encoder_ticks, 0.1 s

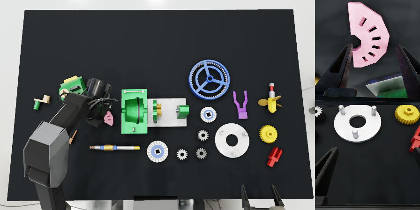R joints 0 0 0 0 -2 0, 142 -335 120, 90 -1 -44, -1 -100 0, 94. L joints -19 114 -106 56 7 -80, 403 220 22, 0 0 -100, 89 -45 0, 54. Camera 325 3 853, 14 0 -99, 0 -100 0
2053,2048,2045,2050,2029,2052,94,1830,3351,840,2680,2133,1137,54

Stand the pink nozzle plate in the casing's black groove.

2053,2048,2045,2050,2029,2052,94,1830,3357,853,2662,2133,1143,53
